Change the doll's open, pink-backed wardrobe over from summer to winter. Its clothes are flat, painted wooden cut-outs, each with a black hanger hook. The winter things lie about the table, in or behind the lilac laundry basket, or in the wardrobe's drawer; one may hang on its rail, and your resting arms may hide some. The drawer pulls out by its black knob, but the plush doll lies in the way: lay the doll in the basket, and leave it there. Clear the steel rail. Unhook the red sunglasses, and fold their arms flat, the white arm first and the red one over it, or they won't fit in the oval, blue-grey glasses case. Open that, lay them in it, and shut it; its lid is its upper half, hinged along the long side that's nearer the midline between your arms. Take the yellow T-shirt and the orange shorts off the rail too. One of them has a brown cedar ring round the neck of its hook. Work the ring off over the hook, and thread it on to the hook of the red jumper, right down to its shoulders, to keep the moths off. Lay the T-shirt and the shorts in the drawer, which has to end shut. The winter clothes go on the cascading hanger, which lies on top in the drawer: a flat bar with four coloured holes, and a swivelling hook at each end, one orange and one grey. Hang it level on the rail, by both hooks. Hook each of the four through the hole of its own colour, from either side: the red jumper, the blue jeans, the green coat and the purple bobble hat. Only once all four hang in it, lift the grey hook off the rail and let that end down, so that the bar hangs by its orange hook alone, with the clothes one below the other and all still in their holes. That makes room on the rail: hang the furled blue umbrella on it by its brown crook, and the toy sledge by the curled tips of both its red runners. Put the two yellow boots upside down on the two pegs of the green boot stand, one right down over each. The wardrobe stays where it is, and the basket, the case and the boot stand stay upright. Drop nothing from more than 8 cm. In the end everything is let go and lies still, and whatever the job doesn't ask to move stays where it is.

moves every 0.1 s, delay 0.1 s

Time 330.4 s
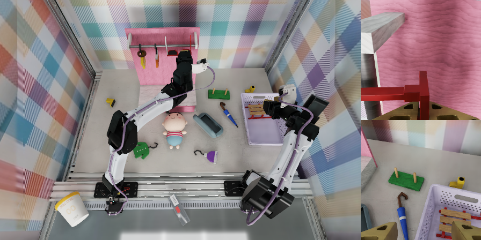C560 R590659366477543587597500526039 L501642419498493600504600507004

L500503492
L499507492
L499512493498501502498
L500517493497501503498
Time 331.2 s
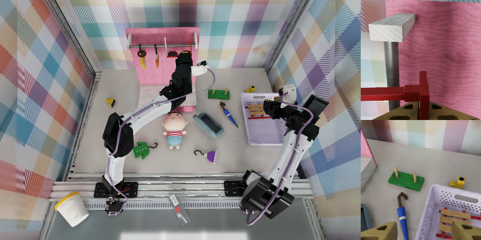C560 R590659366477543587597500526039 L501640414500493600504600507004

L500514493497501503498
L501514493497501503498
L500514493497501503498
L501516492497501503498
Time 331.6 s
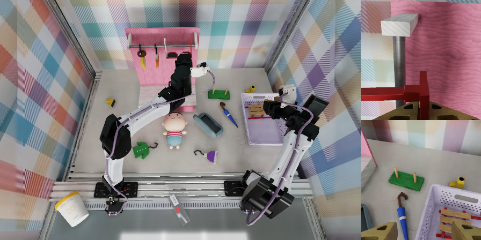C560 R590659366477543587597500526039 L501639411502493600504600507004

L501516493497501503498
L501516496497501503498
L501516499497500503497
L501516501498500503498
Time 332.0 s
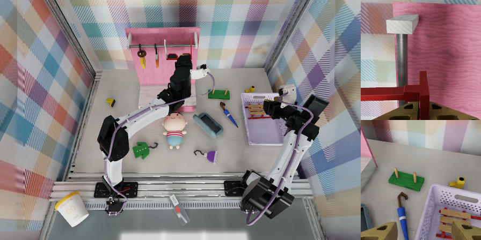C560 R590659366477543587597500526039 L501639409503493600504600507004

L501517501497500503498
L501517501497500503498
L501517501497500502498
L501517501498500502497
L501516501498500502498
L501516501498500502498
L501515501498500502498
L501514501
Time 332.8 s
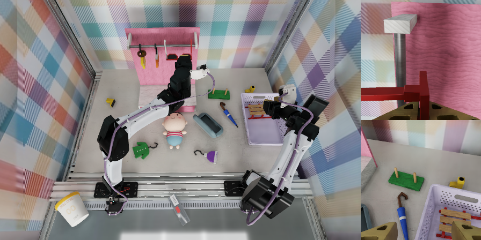C560 R590659366477543587597500526039 L501639409503494600503600506004

L501515501498500502498
L501515501498500502497
L501515501498500502498
L501514501498500502498
L501515501
L501512501
L501510501
L501510501
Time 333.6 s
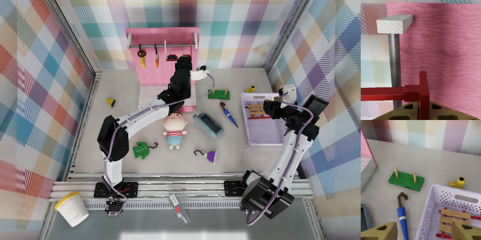C560 R590659366477543587597500526039 L501640409503494600502600505004

L501510501
L501510501
L501510501
L501510501
L501508501
L500504501
hold
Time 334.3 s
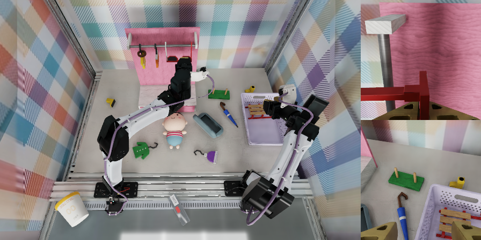C560 R590659366477543587597500526039 L501642409503496600501600504004

hold
L500501491498502492498
L500501481496503484498
L499499473494504477498
L499495469493505472497
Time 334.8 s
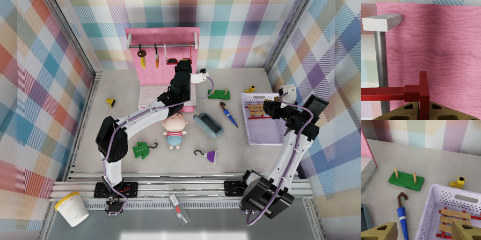C560 R590659366477543587597500526039 L501644406505497600507600502004

L497496470492504471497
L496502471491504471497
R485499499501497501540 L498508476490504475497
R470498498503494501540 L499511480490503478497
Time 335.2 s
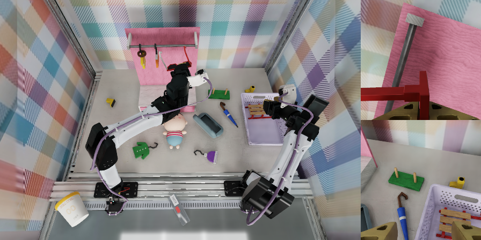C560 R590659366477543587597500526058 L501639394511500599537593496004

R457497497504492502522 L500511482491503481498
R464498497503494501500 L500511487492502486498
R469498499504496501500 L500509487493502486497
R469500501504496502500 L500507486493503485498
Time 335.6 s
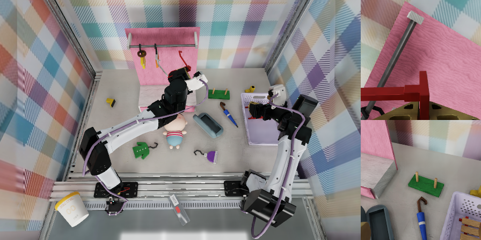C560 R576657364467539586593500536079 L501640390514503599551585490004

R461501500504495502500 L500507483493503484497
R471499501504497501500 L500506486494503487498
R473497501506497502500 L500505486494503486498
R471499501506497504500 L500507485493503486497
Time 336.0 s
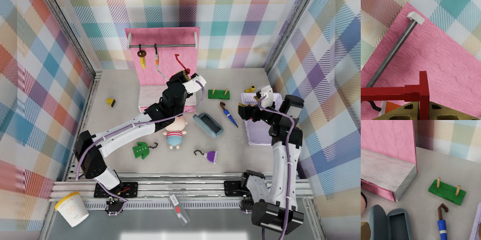C560 R564657363458537583589502545079 L500639385517504598562577486004

R463501499507495506500 L501508483492503485497
R472498499507496505500 L502507486493503487497
R474496499508497506500 L501507486493503486497
R471496499509495508500 L500508484493503485498
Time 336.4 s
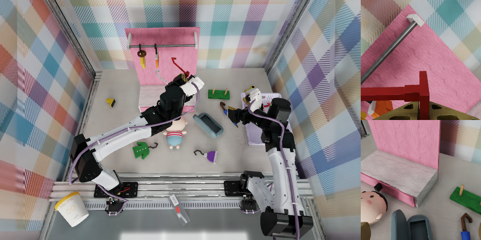C560 R553658361448533579584505553079 L500639380520506598571568481004

R463499496509492509500 L501509482492504484497
R460499494510491512500 L501507479492504482497
R461496493511491513500 L501506478492504480498
R468494495511493513500 L501507481492504483498
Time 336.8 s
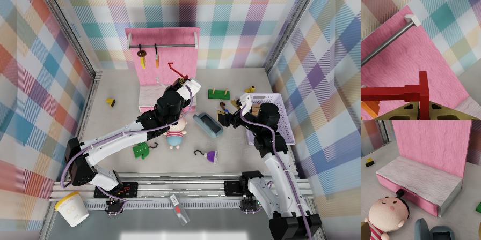C560 R540661358436526572576510564079 L500639374525506597580555476004

R469490493513493514500 L501507480492504482497
R467489491514492516500 L500507480491504480498
R472488491513494514500 L501508482492503483498
R478482485517495515500 L501506480491504481498
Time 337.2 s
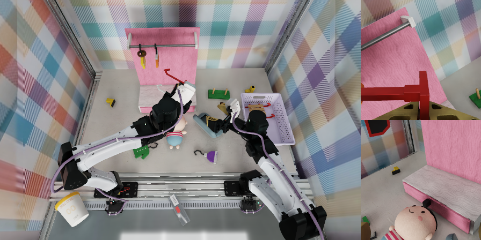C560 R527664354424514564565514574079 L500639367530506595588537470004

R483475479522496516500 L501506477491504479497
R488473472526496516500 L500507474490504477498
R495469471526498515500 L500506476490504478497
R501468477524501513500 L499505483492502481497
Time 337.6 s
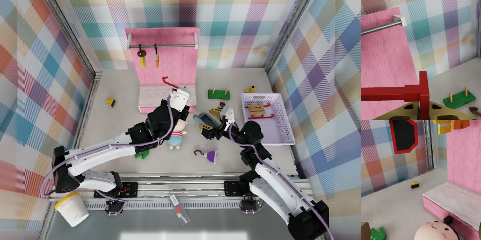C560 R520662345417494556555508583079 L500638357538505592591514461004

R497472487517501510500 L499505488493501484498
R493480496511501506500 L500506491494500487497
R491486501507501504500 L500504493495500489497
R492490504505501502500 L499502494496499490498
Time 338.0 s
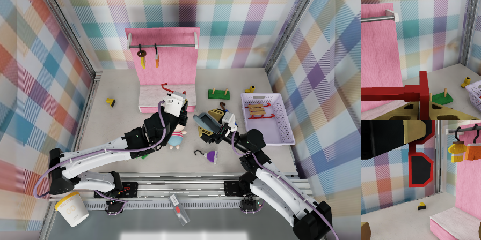C560 R517657341416484551552502586079 L501639353542505591591500458004

R494485503506501503500 L498501496497498491497
R495480502507501504500 L498500496497498492498
R494477500508501504500 L498501497497498493498
R494477500508501504500 L498502497497498493497
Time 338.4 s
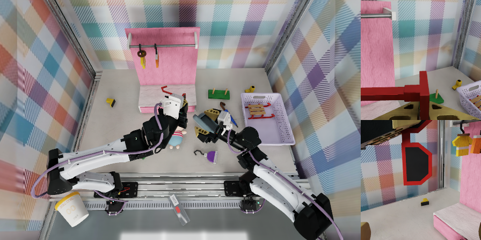C560 R514658342415486550550503586079 L501639351543504590590494457004

R495478500507501504500 L498502498497498494498
R499480501507502504500 L498503500498498496498
R501481501507503504500 L498502501498498497498
R502482500507503504500 L498503502499498498498
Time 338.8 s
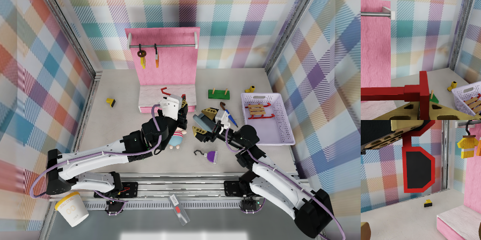C560 R512658342413487548548503587079 L501639350544504590590489457004

R502483501507503504500 L498503502499498498497
R502482500507503504500 L499503502
R502482500507503504500 L499502502
R502482500507503504500 L499502502
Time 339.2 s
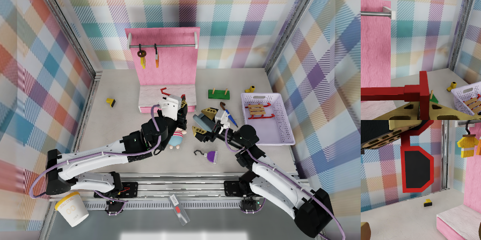C560 R512658342413487548548503587079 L500639350544503590589489457004

R502483500506503504500 L499502502
R502483500506503504500 L499502502
R502483501506503504500 L499502502
R502483501506503504500 L499502502
R502483501506503504500 L499502502
R503482500506503505500 L499502502
R503482500506503505500 L500502502
R502485500506503504500 L500502501
R502487500505502503500 L501502501
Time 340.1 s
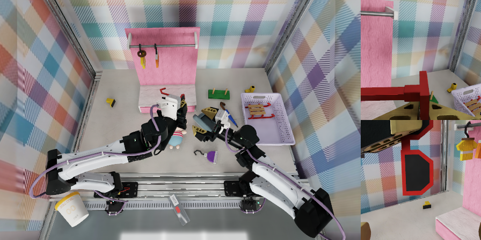C560 R512656342414485549549502587079 L500639350542503590590487458004

R502488500504502503500 L501502501
R502488500504502503500 L501502501
R502488500504502503500 L502502501
R502488500504502503500 L502502501
R502489500504502503500 L502502501
R502488500504502503500 L502502501
R502490500504502502500 L502502501
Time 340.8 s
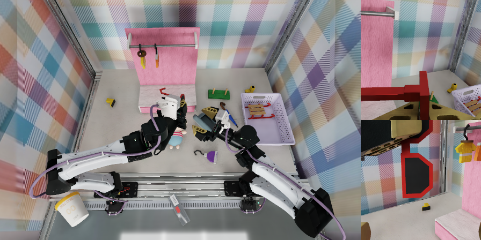C560 R512656342414484549549501587079 L500639350542503591590487458004

R501491500503501502500 L501502501
R501492500503501502500 L501502501
R501492499503501502500 L501502501
R501493500503501502500 L501502501
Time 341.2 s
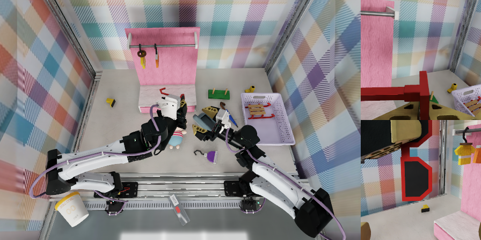C560 R512655343415483549550501587079 L500639350542503591590487458004

R501493500503501502500 L501502501
R489491504501499500500 L502502500
R480489508499496499500 L502502500
R478488509498496499500 L502502500
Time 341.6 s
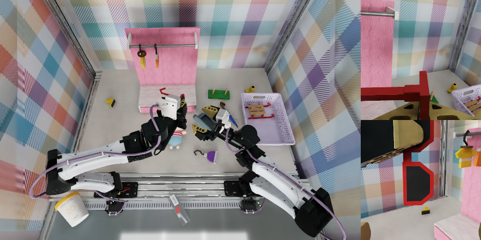C560 R511653343414482548549501587079 L500639350542503591590487458004

R480494510498497498500 L501502500
R484496505498497499500 L501502501
R487494504499497499500 L501502501
R488496504 L501502500
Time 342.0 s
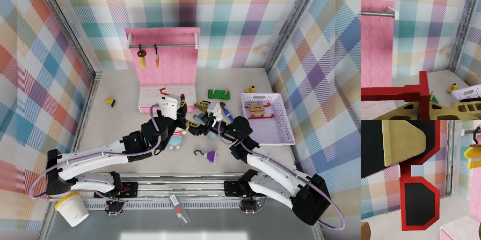C560 R504651347412486545545502589079 L500639350542503591590487458004

R489499503499498499500 L502502500
R489500502498497499500 L502502500
R491500502 L501502501
R491498502 L501502500
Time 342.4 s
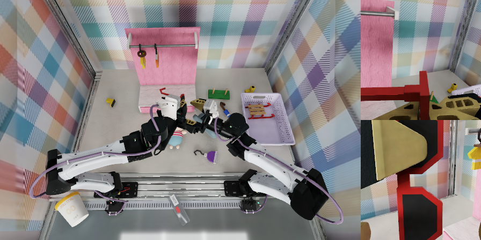C560 R501651348411487544544503590079 L500639350542503591590487458004

R490499501499498499500 L501502501
R492499501 L502502500
R495499501 L501502500
R497501500 L501502500
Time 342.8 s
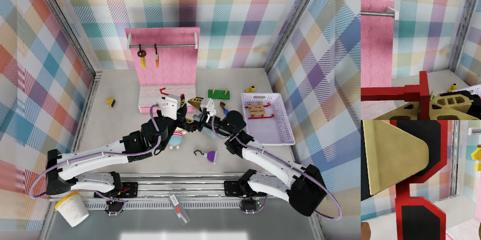C560 R499650349410487543543503590079 L500639350542503591590487458004

R498502499 L501502501
R498502499 L501502501
R498502499 L501502500
R498502499 L502502500
R498502499 L502502500
R498502499 L501502500
R499502500 L501502501
R499502500 L501502501
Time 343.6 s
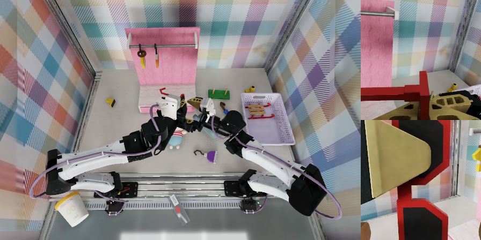C560 R498650348410487542542503591079 L500639350542503591590487458004

L501502500
L502502500
L502502500
L501502500
L501502501
L501502501
L501502500
L502502500
L502502500
L501502500
L501502501
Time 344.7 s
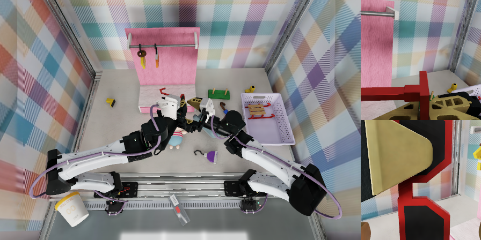C560 R498650348410488542542503591079 L500639350542503591590487458004

L501502501
L501502500
L502502500
L502502500
R500500500500500500460 L501502501
R500500500500500500460 L501502501
R500500500500499500460 L501502500
R500500500500499500460 L502502500
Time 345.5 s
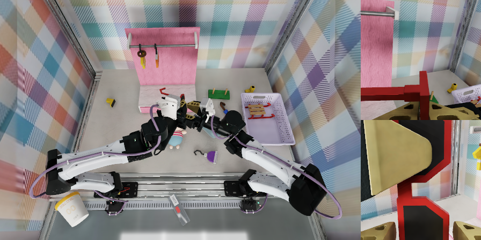C560 R498650349410488543543503590034 L500639350542503591590487458004

R500500500500499500467 L502502500
R500500499500499500468 L501502500
R500500499500499500468 L501502500
L502502500
L502502501
L501502501
L502502500
L502502500
L502502500
L501502500
L502502500
L502502501
L501502501
L502502500
L502502500
L502502500
L502502500
L502502500
L501502501
L501502501
L501502500
L502502500
L501502501
L501502500
L502502500
L501502501
L501502501
L502502500
L502502500500500501518
L501502501500500501518
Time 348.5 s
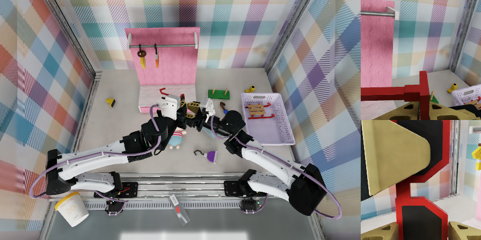C560 R498650349410488542542503591033 L500639350542503591590487459005

L501502501500500501513
R501499503
R502499504 L501502500
R502499503 L501502500
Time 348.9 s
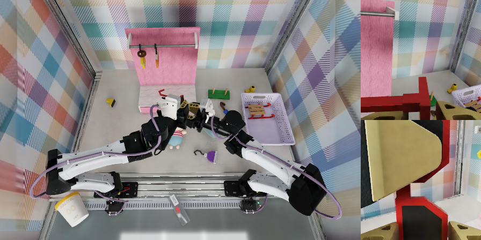C560 R497650348409488540540503592033 L500639350542503591590487459020

R501499503 L501502500
R501499503
R502499504 L501502500
R502499504
R502499504
R502499504
R502499504
R501499503
R501499503
R502499503
R502499504
R502499504
R502499504
R502499504
R501499503
R501499503
R501500504
R502499504
R502499504
R502499504
R502499504
R502499503
R501499503
R501499503
R502499503
R502499503 L494499489
R502499503 L488499477
R502499503 L485499473
R502499503 L480495476
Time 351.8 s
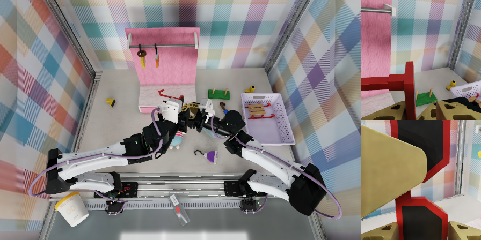C560 R497650347409488539539503592033 L500640346543504590590488458020

R502499504 L481502487
R502499504 L483514495500498500500
R502499504 L482529502499497500500
R502499504 L481532504500497498500
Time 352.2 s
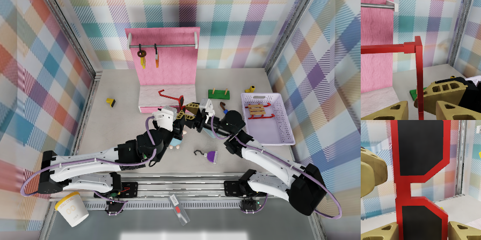C560 R497650347409488539539503592033 L496646341543506590590490458020

R502499504 L482522504500497496500
R502494502501502502490 L483526504500497497500
R502494502501502502490 L484521506501497495500
R502494502501502502490 L482517506501497493500
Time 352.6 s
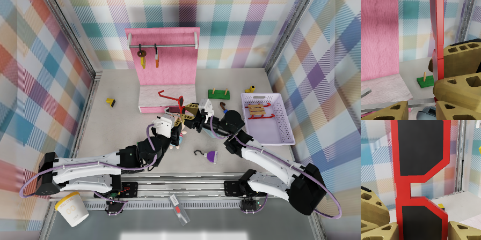C560 R497652348409490540539504592033 L493657341542508591591493459020

R502494502501502502490 L485504505501498492500
R502494502501502502490 L488498504502499491500
R502494502501502502490 L490498503502499491500
R502494502501502502490 L490502503501499492500
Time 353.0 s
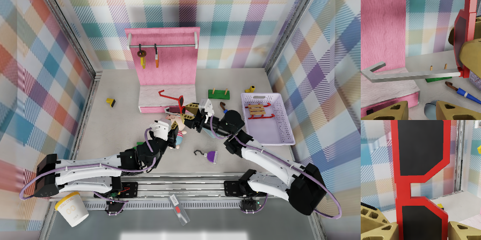C560 R497652348409490540540504591033 L489663342539508592592493461020

R502494501 L491502503501500494500
R501494500 L492498503501500493500
R501494499 L492497503501500493500
R501494499 L494497502501500493500
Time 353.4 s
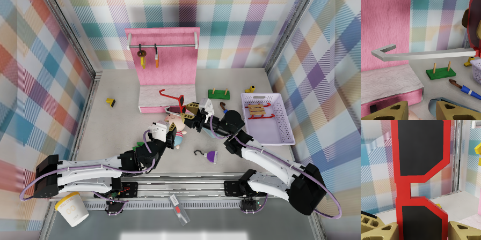C560 R498652349410490542542504591033 L487668343538507592592492463020

R501494500 L494498502501500494500
R501494500 L494498502501501494500
R501494499 L495496502501501494500
R501494499 L496493501501501494500
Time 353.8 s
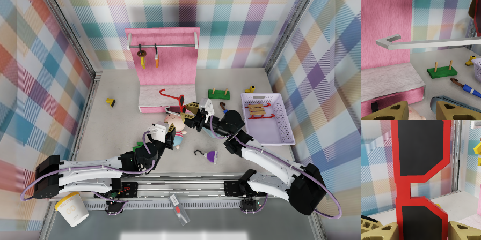C560 R498652349410490542542504591033 L486670343538507592593492463020

R501494499 L497490501501501493500
R501494499 L497490501501501494500
R501495499 L497491501501501494500
R501494499 L497491501501501494500
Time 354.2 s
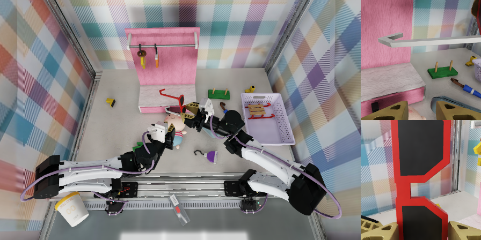C560 R498652349410490542542504591033 L486670343538507592593492463020

R501495499 L497491501501501494500
R501495499 L497492501501501495500
R501495499 L497492501501501495500
R501495499 L497492501500501495500
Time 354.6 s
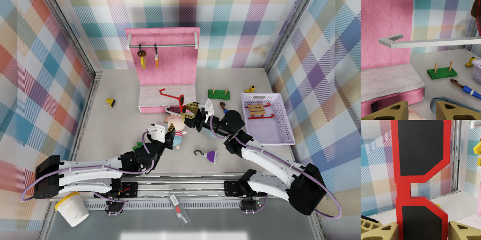C560 R498652349410490542542504591033 L486670343538506592592491463020

R501495499 L497492501500501495500
R501495499 L497492501501501495500
R501496499 L497492501501501495500
R501497499 L497493501501501495500
R501497499 L497493501500501495500
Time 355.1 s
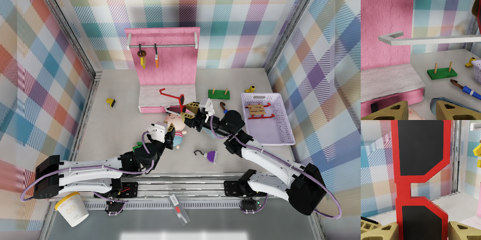C560 R498651349410489542542504591033 L486670343538506592592491463020

R500497499 L497493501500501495500
R500498499 L498492501500501496500
R500498499 L498492501501501496500
R501498499 L498492501500501496500
L497492501500501496500
L497492501500501495500
L498492501500501496500
L498493501500501496500
L498493501500501496500
L498493501500501496500
L498493501500501496500
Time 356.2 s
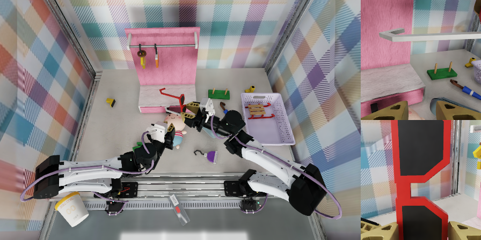C560 R498650349410488542542504591033 L486670343538506592592491463020

L502493509500502495480
L506494517500502495480
L511494522500503495494
L518494523500505495500
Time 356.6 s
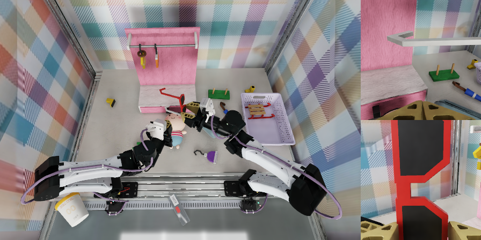C560 R498650348410488542542503591033 L485671348537507593593491464000

L519485519501506493500
L517475516501505492500
L512467510502504491500
L508464506502503493500
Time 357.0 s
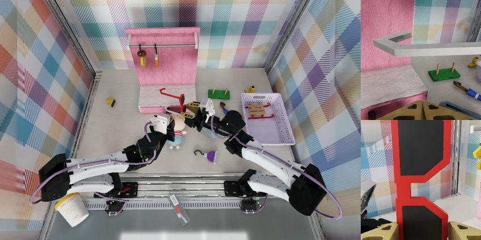C560 R498650348410488542542503591033 L489669353539507592592489462000

L507468503501503495500
L506471501500502497500
L507471499
L509471497
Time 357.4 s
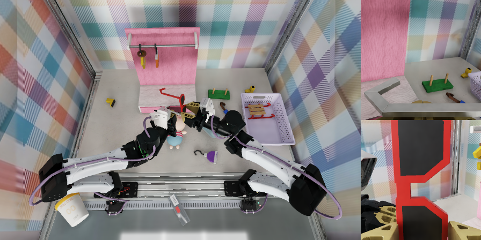C560 R498650348410488542542503591033 L490663354541505591591487460000

R499503500 L509468495500501497500
R498506500 L509466493501500496500
R498508501 L508467493501500496500
R498509501498499498490 L507469494501500495500
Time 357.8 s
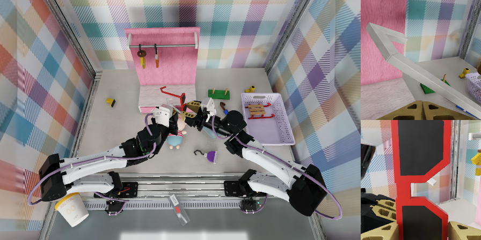C560 R498648348411486542543502590033 L492657353542507591591488459000

R498509501498499498490 L505473496500499496500
R498509501498499498490 L505477497500499496500
R498509500498499498490 L505480498500499497500
R498509500498499498490 L506483498
